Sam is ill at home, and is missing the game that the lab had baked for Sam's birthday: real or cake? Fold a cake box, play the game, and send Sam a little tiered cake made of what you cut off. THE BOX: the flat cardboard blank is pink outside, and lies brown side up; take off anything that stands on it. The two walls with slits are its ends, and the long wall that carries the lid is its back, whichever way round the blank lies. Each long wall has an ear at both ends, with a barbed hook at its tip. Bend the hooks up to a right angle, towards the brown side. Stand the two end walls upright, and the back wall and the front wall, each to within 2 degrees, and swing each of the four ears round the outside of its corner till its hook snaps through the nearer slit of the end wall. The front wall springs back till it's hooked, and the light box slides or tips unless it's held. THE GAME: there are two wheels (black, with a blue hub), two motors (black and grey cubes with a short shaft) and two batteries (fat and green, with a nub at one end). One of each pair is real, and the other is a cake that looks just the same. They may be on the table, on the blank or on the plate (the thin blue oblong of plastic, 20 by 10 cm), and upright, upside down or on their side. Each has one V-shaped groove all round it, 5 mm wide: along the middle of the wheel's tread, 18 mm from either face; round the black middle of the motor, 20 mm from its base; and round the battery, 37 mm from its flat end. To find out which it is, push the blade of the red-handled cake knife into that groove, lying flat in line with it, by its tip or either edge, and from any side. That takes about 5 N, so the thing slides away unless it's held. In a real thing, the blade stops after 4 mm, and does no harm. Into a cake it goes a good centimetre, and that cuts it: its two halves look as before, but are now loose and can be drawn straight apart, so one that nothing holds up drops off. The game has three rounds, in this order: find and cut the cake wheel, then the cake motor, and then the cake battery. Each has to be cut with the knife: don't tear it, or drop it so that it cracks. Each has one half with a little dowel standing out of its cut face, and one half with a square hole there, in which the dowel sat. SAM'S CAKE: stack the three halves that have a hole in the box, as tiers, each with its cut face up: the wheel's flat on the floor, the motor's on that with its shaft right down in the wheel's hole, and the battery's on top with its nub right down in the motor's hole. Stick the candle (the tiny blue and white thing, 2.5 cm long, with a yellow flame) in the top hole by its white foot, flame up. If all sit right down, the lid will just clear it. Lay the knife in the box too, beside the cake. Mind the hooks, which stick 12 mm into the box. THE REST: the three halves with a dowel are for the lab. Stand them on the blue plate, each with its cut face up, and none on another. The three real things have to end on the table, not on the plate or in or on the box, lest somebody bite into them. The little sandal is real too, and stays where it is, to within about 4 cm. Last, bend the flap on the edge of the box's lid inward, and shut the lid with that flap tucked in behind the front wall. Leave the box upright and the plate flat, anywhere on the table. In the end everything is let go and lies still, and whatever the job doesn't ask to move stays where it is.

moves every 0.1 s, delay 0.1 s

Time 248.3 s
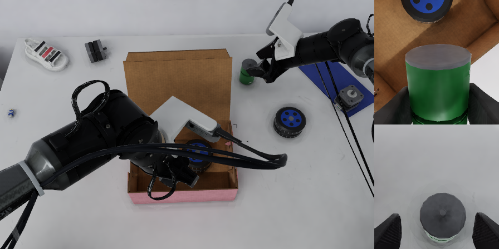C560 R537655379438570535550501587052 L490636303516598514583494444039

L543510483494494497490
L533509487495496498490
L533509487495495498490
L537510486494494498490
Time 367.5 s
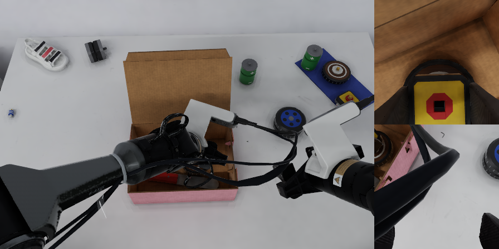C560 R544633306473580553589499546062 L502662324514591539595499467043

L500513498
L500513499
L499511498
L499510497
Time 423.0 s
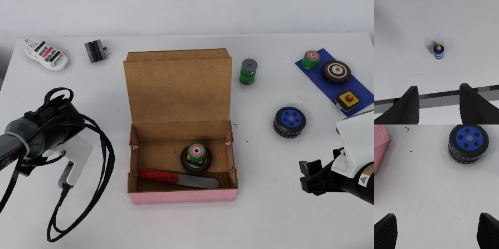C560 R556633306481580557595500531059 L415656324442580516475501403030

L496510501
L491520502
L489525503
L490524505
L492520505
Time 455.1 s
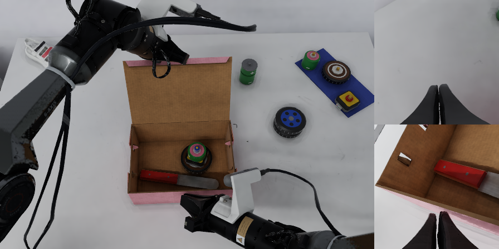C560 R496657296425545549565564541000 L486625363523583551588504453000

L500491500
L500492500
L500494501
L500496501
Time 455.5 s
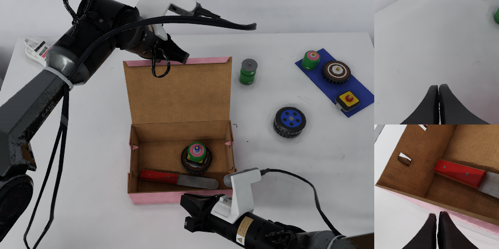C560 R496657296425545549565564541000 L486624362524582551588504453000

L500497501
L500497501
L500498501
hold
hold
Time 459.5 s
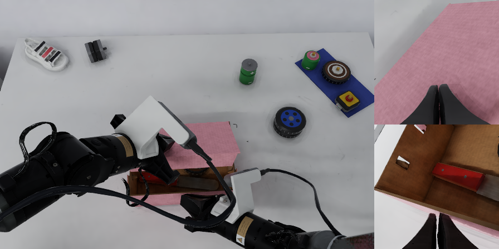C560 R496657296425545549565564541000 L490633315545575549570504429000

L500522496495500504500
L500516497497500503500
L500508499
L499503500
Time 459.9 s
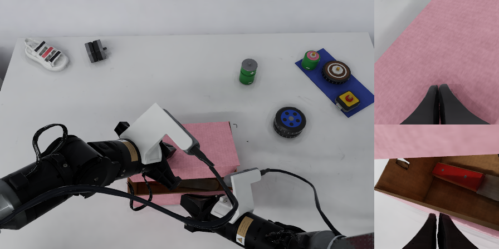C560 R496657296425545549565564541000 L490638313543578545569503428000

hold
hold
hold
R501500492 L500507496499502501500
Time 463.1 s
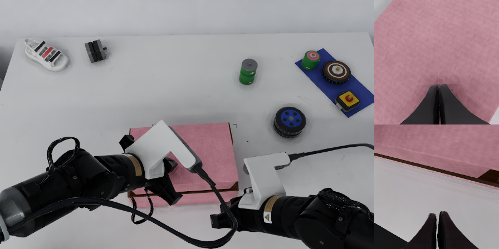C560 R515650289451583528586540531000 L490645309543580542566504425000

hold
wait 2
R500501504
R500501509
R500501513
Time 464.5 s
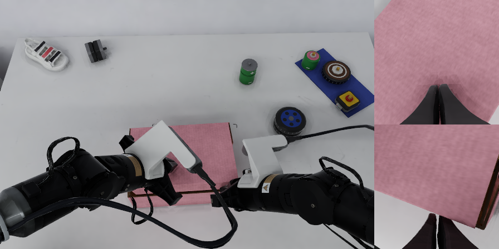C560 R515650297451583528586540532000 L490645309542581541566504425000

R499499502 L500505498499501500500
R499499502 L500507497
R498499502 L500509496499501501500
R499499502 L501510497
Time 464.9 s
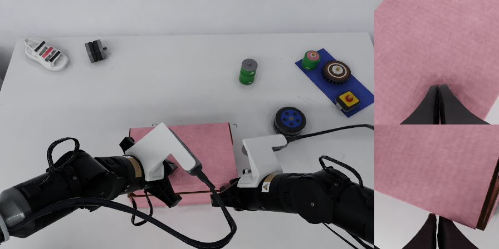C560 R515650298452583527586540532000 L490646308543581540565503424000

R499499501 L501511498499500501500
L501508500
L501505501
R500500495 L501503502
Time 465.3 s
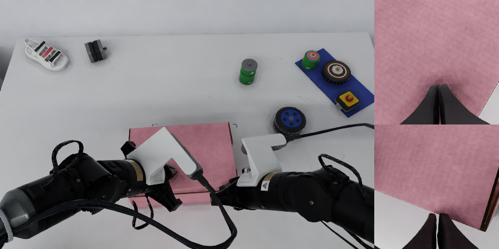C560 R515650298451583527586540532000 L490648307542582538565503424000

R500500489 L501503502
R501500483 L501503501
R502500480 L500503501
R512491483504500497500 L501507501501500501500
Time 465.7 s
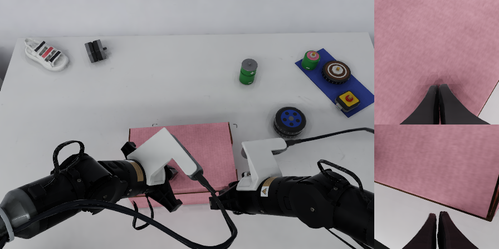C560 R515650295451583526586541530000 L490648306542583538565502424000

R520482487507501495500 L501510500500501502500
R531478490508501493500 L499510499499500502500
R538479492508502491500 L498508498498500502500
R539482494508501490500 L497507497
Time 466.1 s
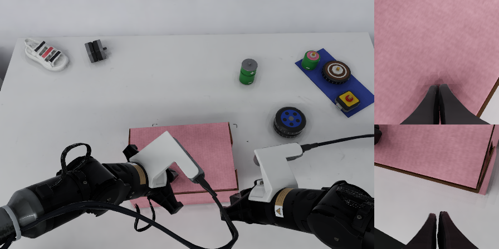C560 R520643291455583533588535532000 L491651306540583538564503424000

R541485498508502490500 L496507496498500502500
R543487502508502490500 L495509495497501503500
R543488505508502490500 L494510494496501504500
R543492510509501489500 L494510494497500504500
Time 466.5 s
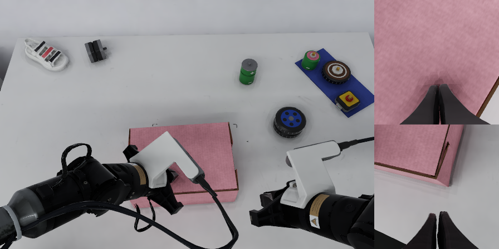C560 R533637290463584540591525532000 L491651306540583537564503423000

R544494515509501488500 L494510494496500503500
R543495517509500489500 L494510494496500503500
R536498519508500489500 L494510494497501504500
R527500518507499491500 L494510494497500504500
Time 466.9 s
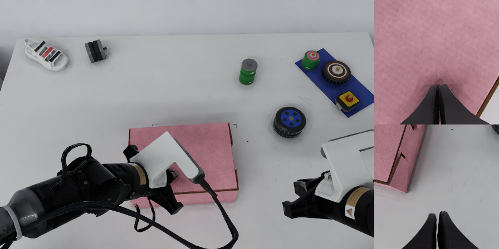C560 R546633295472582549594513532000 L491651306540583537564503423000

R521502517505500493500 L494510494496500504500
R516502516505500494500 L494510494496500503500
R511502514504500496500 L494510494496500503500
R506502514503500497500 L494510494496500504500
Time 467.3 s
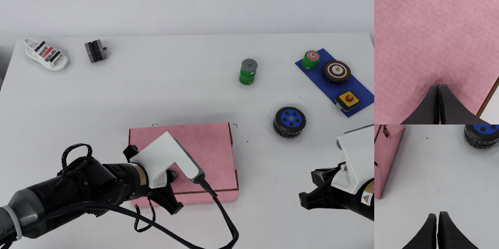C560 R553632299477581554595505532000 L491651306540583538564503424000

R504503514503500497500 L494510494496500503500
R502503514503500498500 L494510494496500503500
R502502514503500498500 L494510494497501504500
R502502514502500497500 L494510494496500504500
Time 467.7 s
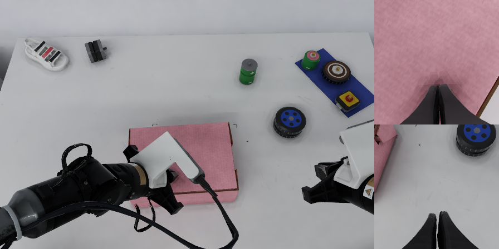C560 R555632302479580556595502532000 L491651306540583538564503424000

R502502514502500497500 L494510494496500503500
R502501512502500498500 L494510494496500503500
R502500510503500498500 L494510494497501504500
R501500508502500498500 L494510494496500504500
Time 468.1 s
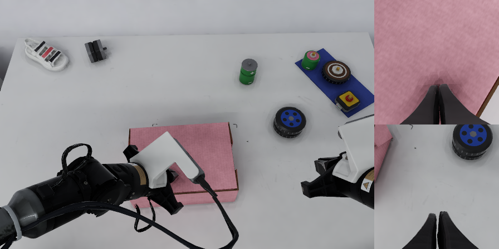C560 R555632304480580556595501531000 L491651306540583538564503423000

R500501507 L494510494496500503500
R500501506 L494510494496500503500
R500501506 L494510494497500504500
R500500504 L494510494496500504500
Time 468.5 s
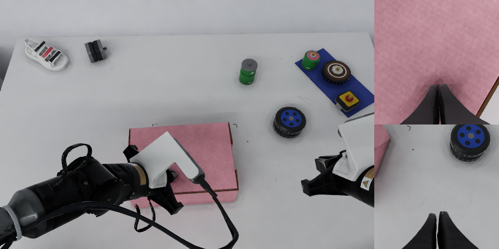C560 R556632305481580557595500531000 L491651306540583538564503423000

R499500503 L494510494496500503500
L494510494496501503500
L494510494497501504500
L494510494496500504500
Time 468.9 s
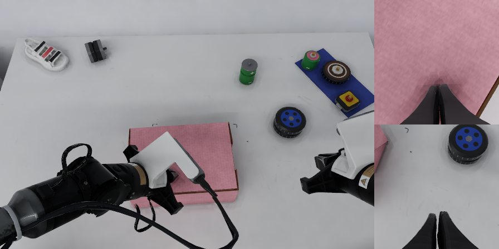C560 R556633306482580558595499531000 L491651306540583537564503423000

L494510494496500503500
L494510494496500503500
L494510494497500504500
L494510494496500504500
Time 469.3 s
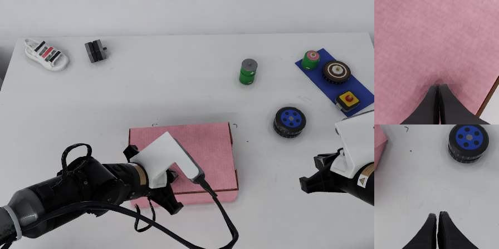C560 R556633306482580557595499531000 L491651306540583537564503423000

L494510494496500504500
R500500500501500500540 L496500496498500502500
R500500500500500500540 L498489498499500501500
R500500499500500500540 L500480500500500500500
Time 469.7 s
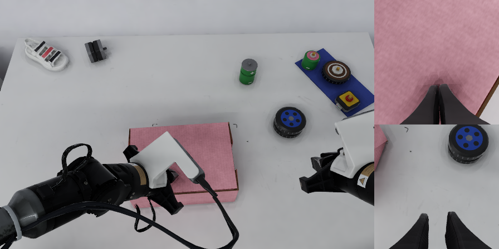C560 R556633306482580557595499531021 L491651306540584537565503424000

R501501499500500500540 L502471503502500499500
R500501499500500500540 L490469506504495497514
R500501499500500500527 L478469508505490496508
R500501499500500500511 L466474508505486496529
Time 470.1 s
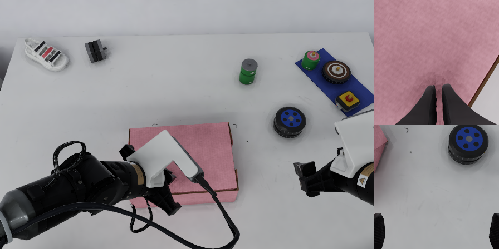C560 R556633306482580557595499531081 L488647304538585536566503425007

L458478507505484497525
L456480506504484498514
L456480506504484498528
L456481506504484498527
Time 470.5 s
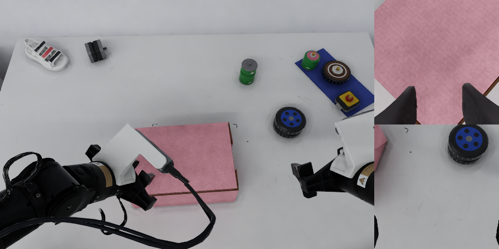C560 R556633306482580557595499531088 L475642305533583544577503437040

L456482506505484498514
L470486506504489499500
L473487506504490499528
L474487506503490499528
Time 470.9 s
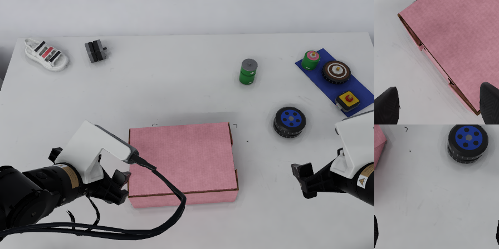C560 R556633306482580557595499531088 L463639305526582551586503449067

L473487505503490499514
L477488505503492499500
L483490504503494499500
L487491504503495500500
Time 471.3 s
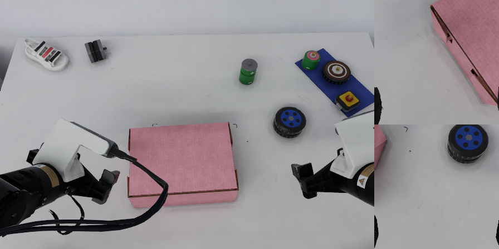C560 R556633306482580557595499531088 L455637305521581554591504458087

L489491504503496499500
L490491505503496499500
L490492505502496500500
L490492505502496500500
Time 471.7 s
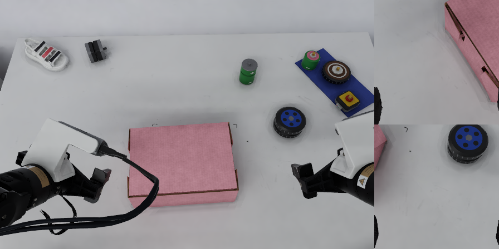C560 R556633306482580557595499531088 L452636305519581556593504462087

L490492505502496499500
L492491506503497499500
L496492505503499499500
L498493505
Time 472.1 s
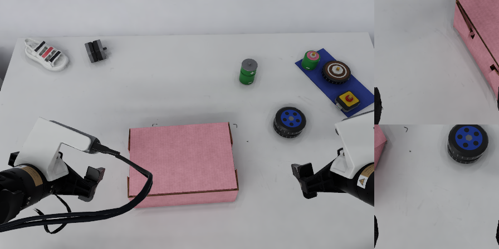C560 R556633306482580557595499531088 L449635305517581556594504465087

L499493505
L499493505
L500493505
L500494504
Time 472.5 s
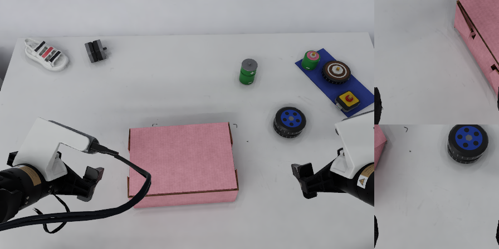C560 R556633306482580557595499531088 L449635305517581556594504465087

L501494504
L501495504
L501496503
L500497502
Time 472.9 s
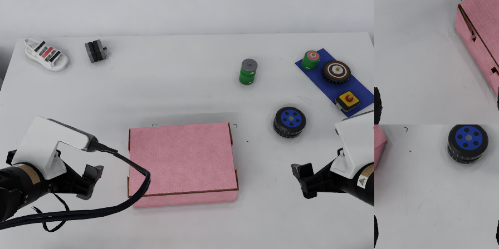C560 R556633306482580557595499531088 L449634306518580557594504466087

L500498501
hold
hold
hold
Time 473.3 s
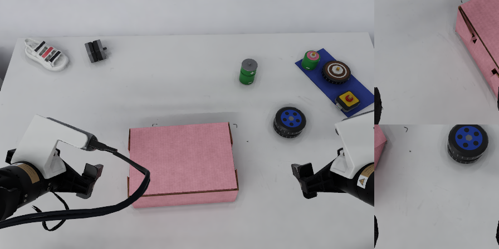C560 R556633306482580557595499531088 L449634306518580557594504466087

hold
hold
hold
hold
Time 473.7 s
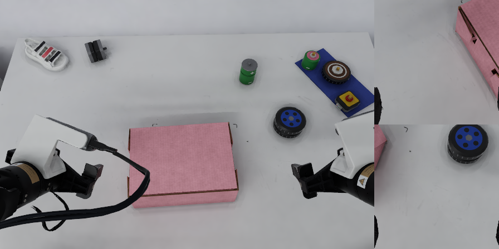C560 R556633306482580557595499531088 L449634306518580558594504466087

hold
hold
hold
hold
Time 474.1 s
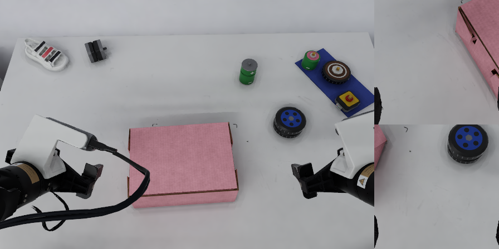C560 R556633306482580557595499531088 L449634306518580558594504466087

hold
hold
hold
hold
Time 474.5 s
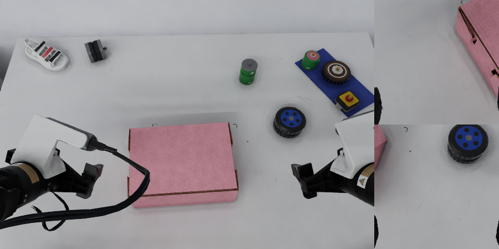C560 R556633306482580557595499531088 L449634306518580558594504466087

done
